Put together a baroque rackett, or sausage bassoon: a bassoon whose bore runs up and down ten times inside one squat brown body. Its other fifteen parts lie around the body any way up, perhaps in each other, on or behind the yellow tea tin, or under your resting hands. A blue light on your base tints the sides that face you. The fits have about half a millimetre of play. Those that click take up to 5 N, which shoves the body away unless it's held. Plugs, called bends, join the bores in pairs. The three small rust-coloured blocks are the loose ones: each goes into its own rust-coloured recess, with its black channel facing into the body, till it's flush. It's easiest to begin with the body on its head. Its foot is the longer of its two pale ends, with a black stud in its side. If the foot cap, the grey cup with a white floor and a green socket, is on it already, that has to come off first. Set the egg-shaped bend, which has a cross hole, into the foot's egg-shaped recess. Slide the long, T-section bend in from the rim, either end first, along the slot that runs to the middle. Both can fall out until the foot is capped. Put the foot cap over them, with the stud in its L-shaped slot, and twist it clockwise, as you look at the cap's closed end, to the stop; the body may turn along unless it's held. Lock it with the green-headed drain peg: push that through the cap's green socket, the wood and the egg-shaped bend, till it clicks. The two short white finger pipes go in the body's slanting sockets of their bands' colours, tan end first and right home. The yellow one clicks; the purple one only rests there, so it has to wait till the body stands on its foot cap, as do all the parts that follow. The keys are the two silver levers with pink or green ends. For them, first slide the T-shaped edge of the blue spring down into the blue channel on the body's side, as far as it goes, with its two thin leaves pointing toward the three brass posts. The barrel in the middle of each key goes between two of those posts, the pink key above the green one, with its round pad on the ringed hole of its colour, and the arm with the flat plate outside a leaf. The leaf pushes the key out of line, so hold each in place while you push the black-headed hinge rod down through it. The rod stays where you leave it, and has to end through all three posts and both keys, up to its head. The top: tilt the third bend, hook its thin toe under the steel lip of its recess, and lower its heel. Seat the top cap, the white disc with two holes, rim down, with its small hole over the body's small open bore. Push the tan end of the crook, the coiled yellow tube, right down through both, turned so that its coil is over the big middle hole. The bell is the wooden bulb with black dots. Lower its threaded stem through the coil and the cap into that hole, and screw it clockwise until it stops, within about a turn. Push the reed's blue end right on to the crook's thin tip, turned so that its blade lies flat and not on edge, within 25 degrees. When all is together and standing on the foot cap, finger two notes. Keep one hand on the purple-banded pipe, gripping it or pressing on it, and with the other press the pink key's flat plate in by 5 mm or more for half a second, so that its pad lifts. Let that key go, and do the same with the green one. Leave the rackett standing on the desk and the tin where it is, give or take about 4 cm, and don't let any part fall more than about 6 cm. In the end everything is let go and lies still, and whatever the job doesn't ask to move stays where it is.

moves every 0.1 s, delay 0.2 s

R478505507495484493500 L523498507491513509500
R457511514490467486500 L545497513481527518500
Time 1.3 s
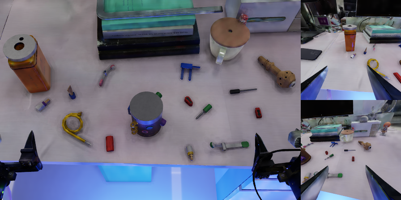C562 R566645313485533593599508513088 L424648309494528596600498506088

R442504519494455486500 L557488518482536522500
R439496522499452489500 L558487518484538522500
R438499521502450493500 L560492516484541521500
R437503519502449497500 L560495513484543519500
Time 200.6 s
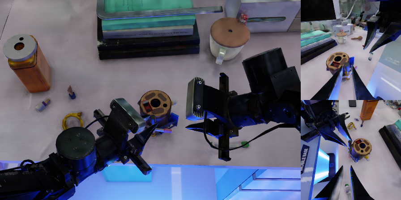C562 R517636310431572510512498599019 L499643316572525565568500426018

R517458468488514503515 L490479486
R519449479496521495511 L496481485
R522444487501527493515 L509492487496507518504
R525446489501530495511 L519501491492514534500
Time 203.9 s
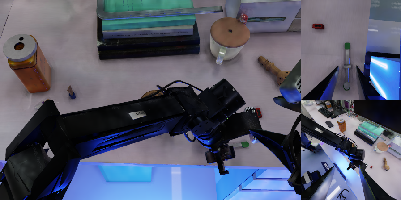C562 R535589295443567548566502575059 L541667311547588508512503401036

L501505500
L500505500501500501494
L500505500501499501494
L499505500501499501487
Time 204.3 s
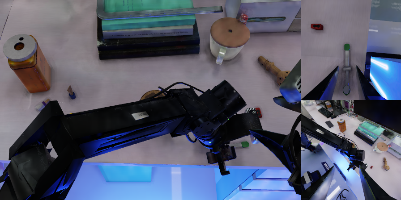C562 R535589295443567548566502575059 L542667312547588508512503401035

L498505499500500502487
L499504500500500501487
L499502500500500501488
L499501500500500500490
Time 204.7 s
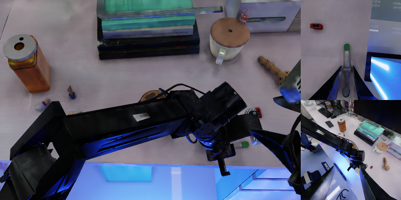C562 R535589295443567548566502575059 L542668311547588509513504401020

L499501500500500500494
L500501500500500500494
L499500500500500501494
L499501500500500501504
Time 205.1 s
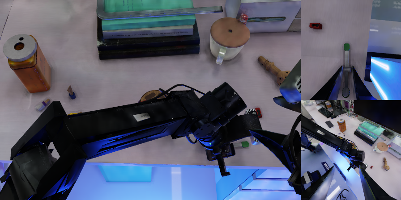C562 R535589295443567548566502575059 L542669311547588509513504401018

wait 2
L498489499
L496477497
R500510502513489498494 L488466496500501498500
R499521505526477497494 L482456496500501496500
R496523505535470495488 L472453496500501494500
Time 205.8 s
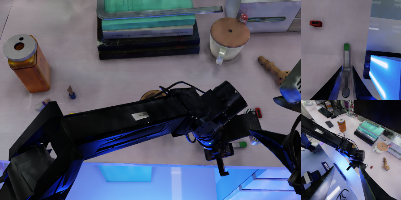C562 R535590295443566548565500576058 L540666311544589509513503401018

R493518505541469495491 L465455495499502494500
R493517505543471494488 L462455494499503493500
R494516505544473493492 L462454494499503493500
R495515504545476491489 L461454492499504493500
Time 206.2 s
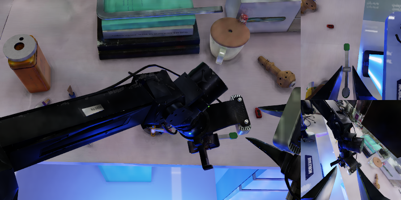C562 R535601296431550552539465585045 L529649310549587509513503401018

R495515503545478490492 L461454492499504493500
R495515503546480490489 L461455492498504494500
R496515503546482489493 L461455491498504494500
R495512503547484489490 L476472492498503496500
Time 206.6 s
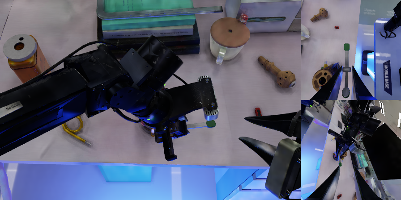C562 R534611296420530552511422562031 L513632309556583508512502401018

R493510504548485488493 L492487494499503497500
R487507507532490492494 L502498496499502498500
R482505509517495496500 L502498497
R478503512507499499500 L502498498
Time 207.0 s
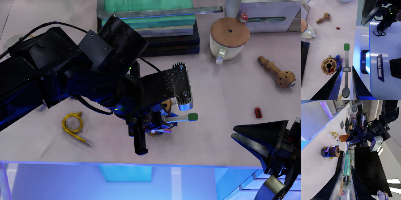C562 R533619298414516549493402519021 L505623308558581507510501401018

R476502514503501500500 L503497498
R486499510 L502497498
R496497505 L502498499
R500496502 L501498500
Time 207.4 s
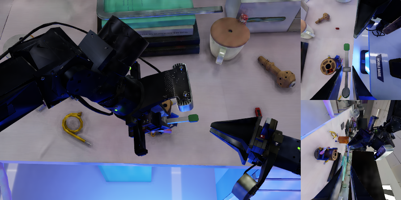C562 R524622301412513546489401505018 L505623307559581505509500400018

R500498501
R500498501
R500498501
R500498501
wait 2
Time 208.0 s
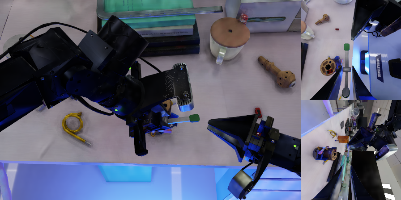C562 R523622302413512547489401505018 L506622307560580505509500400018

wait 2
R493500503499500501500
R485501506498500501500
R484501508
R488500507
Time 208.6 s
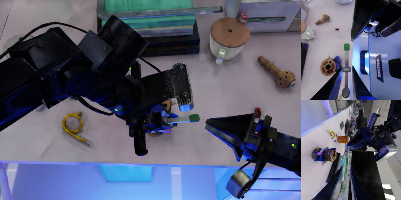C562 R521622303412512546489401506018 L506622307560580505509500400018

R492499505
R494499503
R496500502
R497500502
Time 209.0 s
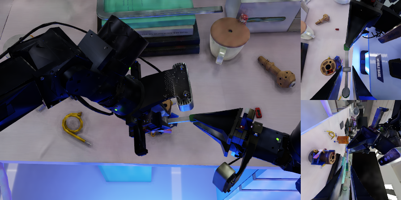C562 R517622305412512546490401507018 L505622307560580505509500400018

R498500501500500501494
R499499500500500501494
R499499500501500500491
R500501499500500500492
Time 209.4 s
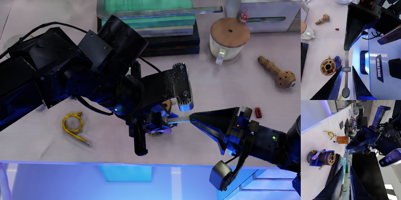C562 R516622306412512547490401507015 L505622307560580505509500400018

R500501499500500500494
hold
hold
hold
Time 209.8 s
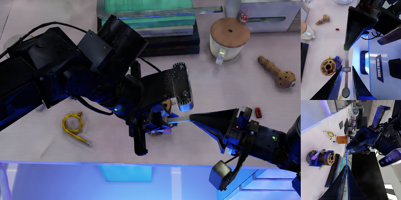C562 R516622306412512547490401507005 L506622307560580505509500400018

R500501500500500500504
hold
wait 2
L500501500500500500514
L500500500500500500511
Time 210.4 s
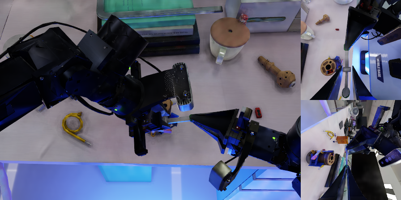C562 R516622306412511547491401506004 L506622307560580505509500400018

L499498500500500500507
L497497500
R500500500 L492490499
R500499500 L487483499
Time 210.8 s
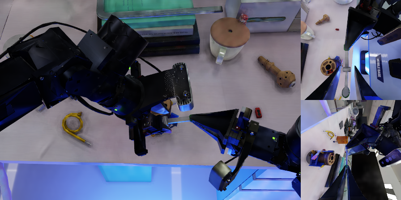C562 R516622306412512547490401507004 L505622307560580505509500400029

L484478498
R500500500 L482478497
R501500500 L482487496503497500500
L482494495506494499500
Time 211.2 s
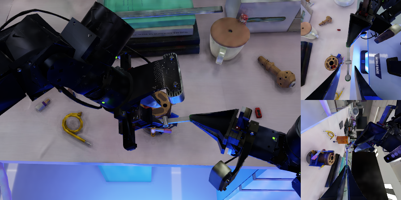C562 R516622306412512547490401507004 L501616307560580506510500400029

R501503499495500500500 L485503498512485495500
R501506498489500500500 L488508501518477490500
R502513496473500501500 L491509504518473484500
R503518494460501502500 L493508507517472479500
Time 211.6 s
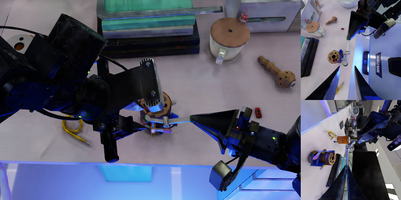C562 R516623306413513547490401510004 L494615304562576520520510403029

R503524492452502503500 L493508507514472475500
R503526490450503503500 L493506507512473473500
R503525490449505503500 L495503508509475470495
R503523490450506502500 L496502508507477468495
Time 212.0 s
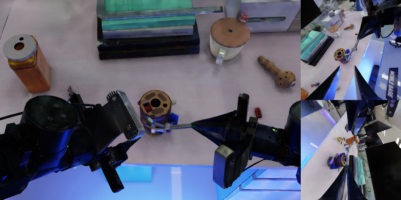C562 R517628304413532539493416554004 L490623302565554554553519417029

R502522490450508502500 L499508510505484475500
R501522490450509502500 L500513512503489483500
R500524491456508503500 L505518514502494491500
R499527491463507503500 L509522515502497495500
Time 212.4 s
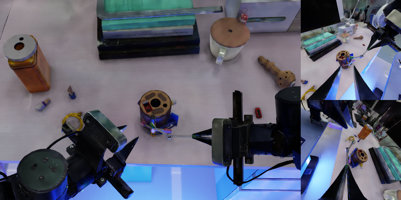C562 R518636303416550522503464593004 L489629303564530571573505432025

R494534495478504502500 L511519516502498497500
R490540499490501502500 L512513515502499497500
R487536508 L512506515502499497500
R487529516 L511501515502499498500
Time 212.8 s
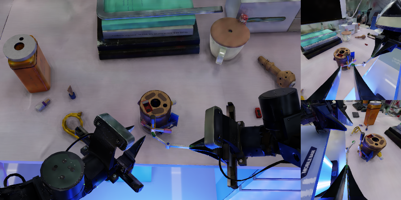C562 R517648301417555507511504599004 L493640308562528573576502435025

R488517517503500502500 L507496510502499498500
R489510515 L503496505
R488502514 L500497502
R489499513 L500498502
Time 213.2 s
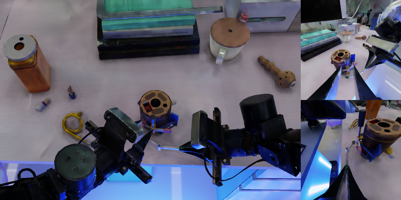C562 R513659306416555507511505599004 L496642312562527573576501435025

R493498507 L500498502
R497499502 L500498502
L500498502
hold
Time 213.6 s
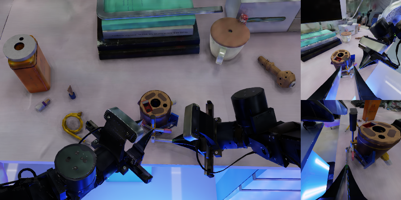C562 R510660310416554508512504599004 L496641312563526574576501435025

hold
hold
hold
hold
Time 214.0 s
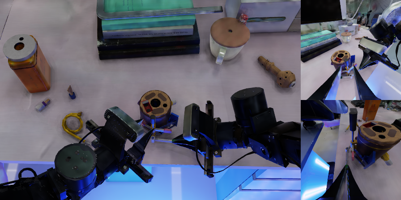C562 R510660310416554508512504599004 L496641312562526574576501435025

hold
L504502506
L509504512
L509503510
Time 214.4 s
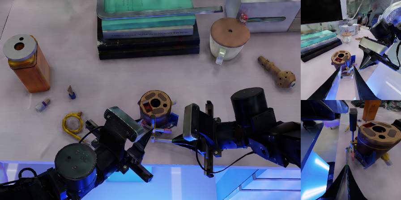C562 R510660310416554508511504599005 L496641313562526574577502436025

L508501507
L506500504
L505501502
L503500500500501499494
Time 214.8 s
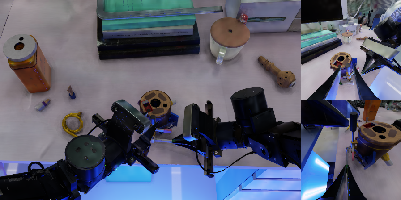C562 R510660310416554508511504599005 L499642317561526575577502436025

L502500499500501499494
L501500499500501499488
L501501498500501500489
L501501498499501500491
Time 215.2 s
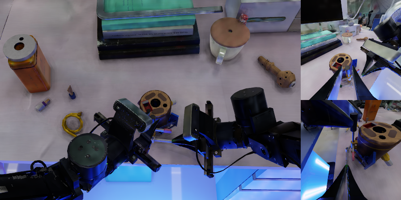C562 R510660310416554507511504599005 L500642317561525575577502436017

L500501499499500500493
L499501499499500500495
L499501499500500501495
L500501499500500501504
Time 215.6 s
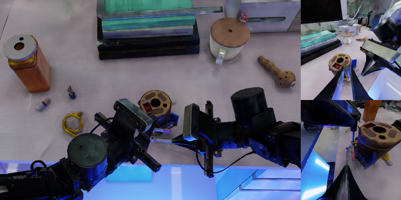C562 R510660310416554507511504599005 L500642317562525575577501436011

hold
hold
hold
R500499501
